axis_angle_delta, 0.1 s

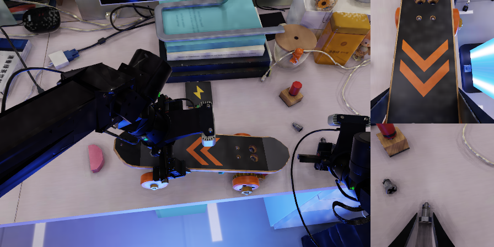R 316 -330 12, 73 -13 -67, -17 -98 1, 16. L 305 -6 94, -4 -50 -86, -100 7 1, 80. Camera 77 17 605, 49 -5 -87, -11 -99 0

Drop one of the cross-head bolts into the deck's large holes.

right position: -0.1 0.0 -0.2; rotation: 0.33 0.94 0.01 0.6; gripper: 0.0
left position: 0.0 0.2 -0.3; rotation: 0.99 -0.04 0.11 0.8; gripper: 3.9
